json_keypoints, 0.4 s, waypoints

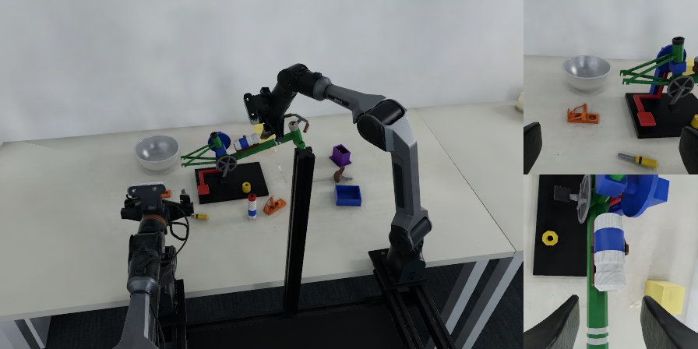R 387 -8 214, 35 27 -90, 92 10 39, 43. L 176 274 191, 96 -10 -28, -9 -99 5, 99. Camera -688 184 1000, 74 -13 -66, -16 -99 2
{"right": {"points": [344.9, -41.2, 321.8, 357.7, -11.5, 202.0, 415.6, -4.9, 226.5]}, "left": {"points": [61.6, 286.4, 224.6, 170.9, 214.9, 194.3, 181.5, 333.7, 188.1]}}

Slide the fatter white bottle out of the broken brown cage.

{"right": {"points": [347.9, -34.4, 318.2, 359.6, -8.2, 197.6, 416.5, 1.1, 221.2]}}
